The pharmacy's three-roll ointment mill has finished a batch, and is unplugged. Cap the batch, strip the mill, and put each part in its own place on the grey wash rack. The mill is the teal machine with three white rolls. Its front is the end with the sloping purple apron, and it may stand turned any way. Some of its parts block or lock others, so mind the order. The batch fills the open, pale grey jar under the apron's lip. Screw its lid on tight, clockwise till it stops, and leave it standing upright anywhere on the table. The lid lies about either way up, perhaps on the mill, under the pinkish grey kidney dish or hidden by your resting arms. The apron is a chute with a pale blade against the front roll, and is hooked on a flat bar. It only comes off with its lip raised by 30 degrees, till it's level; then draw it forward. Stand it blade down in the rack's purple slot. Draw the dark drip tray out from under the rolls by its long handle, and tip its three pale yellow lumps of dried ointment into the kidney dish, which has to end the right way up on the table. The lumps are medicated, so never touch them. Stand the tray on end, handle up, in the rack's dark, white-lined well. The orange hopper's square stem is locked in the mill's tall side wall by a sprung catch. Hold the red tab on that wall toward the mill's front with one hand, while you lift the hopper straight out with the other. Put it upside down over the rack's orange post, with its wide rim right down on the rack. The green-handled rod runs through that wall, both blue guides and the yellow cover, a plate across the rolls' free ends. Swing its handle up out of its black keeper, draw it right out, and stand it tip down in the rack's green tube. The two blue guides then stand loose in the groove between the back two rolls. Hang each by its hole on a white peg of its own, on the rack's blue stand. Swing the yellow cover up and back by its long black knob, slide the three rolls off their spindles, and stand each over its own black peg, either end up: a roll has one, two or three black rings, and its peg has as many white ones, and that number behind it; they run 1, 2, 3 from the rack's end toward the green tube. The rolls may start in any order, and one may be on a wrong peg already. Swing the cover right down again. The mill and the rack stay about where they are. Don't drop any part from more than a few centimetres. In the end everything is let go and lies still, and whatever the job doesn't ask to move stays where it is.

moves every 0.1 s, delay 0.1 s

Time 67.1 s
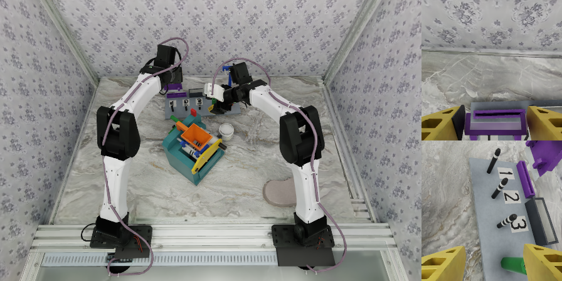C559 R498685405430566529508466594046 L458677439496567574600499505050

R500498500 L506504510505498502490
R500498500 L506505509504498502490
R500498500 L506505507504498501490
R500498500 L504502505503498501490
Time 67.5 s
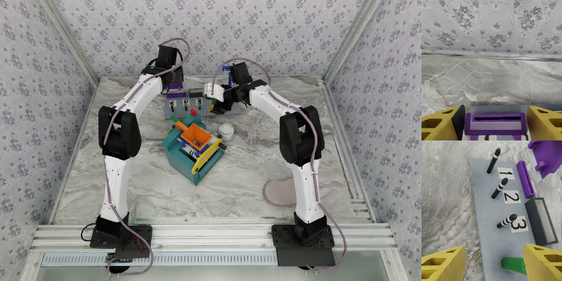C559 R498685405430566529508466594046 L459677440495566575600500506050

R500498500 L501498504
L498498502
L498499501
hold
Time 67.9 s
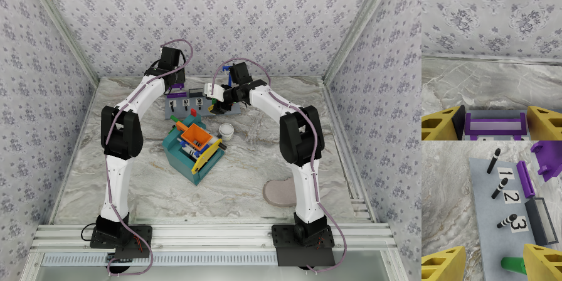C559 R498685405430566529508467594046 L460677441494564577600501507050

hold
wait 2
L499506500498500500490
L499509500
L499512500497501500490
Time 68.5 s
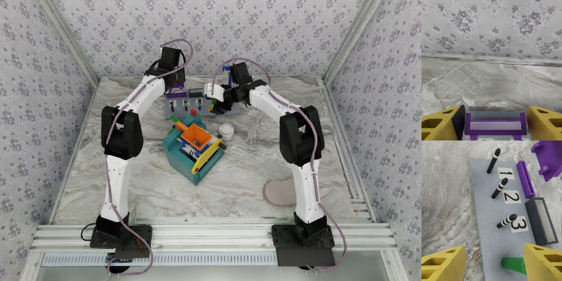C559 R498685405430566529508467594046 L460678441494563577600501508050

L499511499497501500490
L499510499497501501490
L500510499497501500490
L500510499497501500490
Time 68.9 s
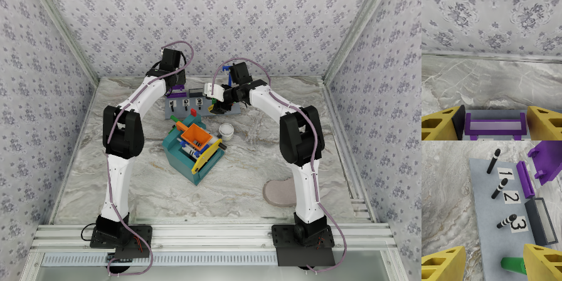C559 R498685405430565529508466594046 L460681442493565576600501508050

L500510499497501500490
L500508498
L500505498
L500503498
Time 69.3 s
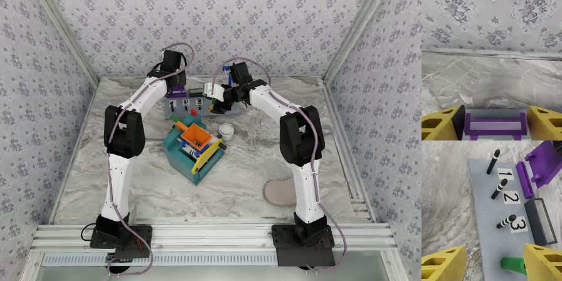C559 R498685405430565529508466594046 L460683442493565575600502508050

L500502498
L500502498
L500502498
L501502498
L501502498
L501503498
L501504497
L500504497
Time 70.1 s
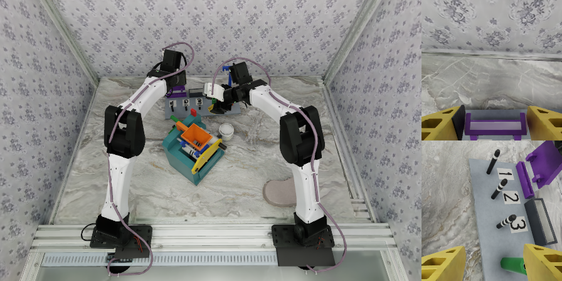C559 R498685405430565529508466594046 L461682442494565575600501507050

L500503498
L499503498
L500502499
hold
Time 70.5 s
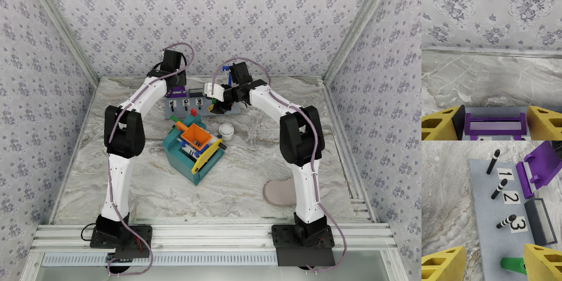C559 R498685405430565529508466594046 L461683441494566575600501507050

hold
L498500501
L497500501
L497500501
L497500501
L497500502
L497500501
L497500501
L497499501
L497499501
L497499501
L497499501
L498499501
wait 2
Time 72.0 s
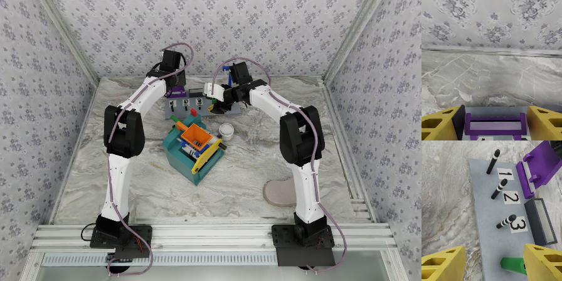C559 R498685405430565529508466594046 L460683441494567574600501507050

hold
hold
L501498501
L501498502501499500490
L501498502
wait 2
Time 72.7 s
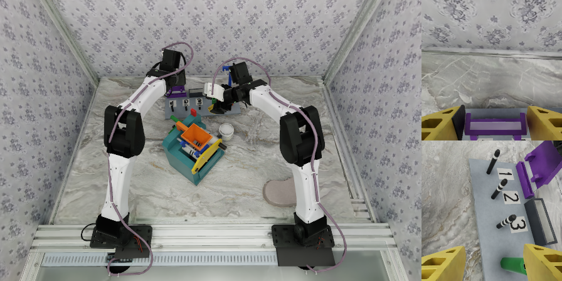C559 R498685405430565529508466594046 L460683442494566575600501507049

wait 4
L500502500
L500505500499500501490
L500509500
L500510500498500501490
L500508499
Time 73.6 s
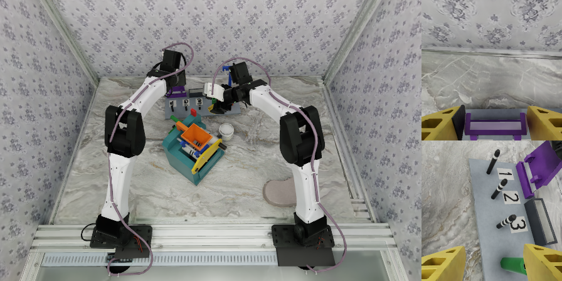C559 R498685405430565529508466594046 L460684442494566575600501507049

L500508499
L500508498
L500508498
L500508498
L500508498
L499508498
L499508498
L499508498
L499508498
L499508498
L499507498
L499507498
L499501497
L499494496500500500490
L498494497
L498495497
L499494496
L499495496
L499495496
L499495497
L499495496
L499495496
L499495497
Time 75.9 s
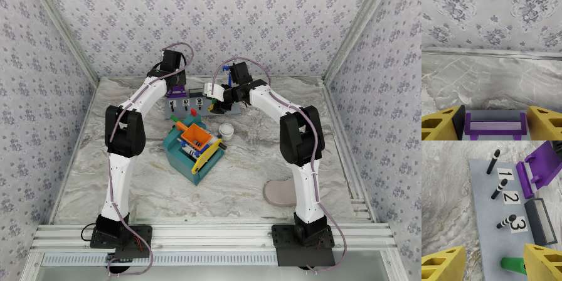C559 R498685405430565529508466594046 L460684442494566575600501507049

L500495497
L500495497
L500495497
L499495497
L499496497
L499496497
L500495499
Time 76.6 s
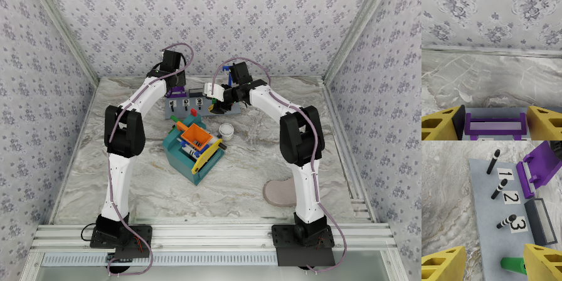C559 R498685405430565529508466594046 L460685441493567574600502508049

L501492501
L501492501
L501496501501500500490
L501499502
L500499502
L500502502500500501490
L500505503
L500506503
L500508503499500501490
L500511503
L500512503
L500512503
L500512503
L500512503
L500512503
L500512503
L501511503
L501511503
L500511503
L500509503
